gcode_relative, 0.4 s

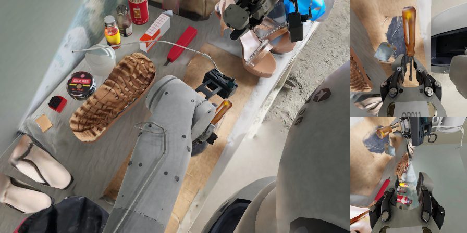R 356 -270 190, 20 93 -31, 18 28 94, 46. L 299 -72 72, -4 -34 -94, -99 11 1, 17. Camera 142 262 869, 26 -37 -89, -82 -57 0

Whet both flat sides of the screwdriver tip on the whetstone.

T1 G91 G1 X3.1 Y22.2 Z-10.8 A-3.3 B-4.9 C6.0 S41.8
T2 G91 G1 X30.8 Y-22.3 Z32.0 A-5.8 B0.5 C-0.7 S0.0
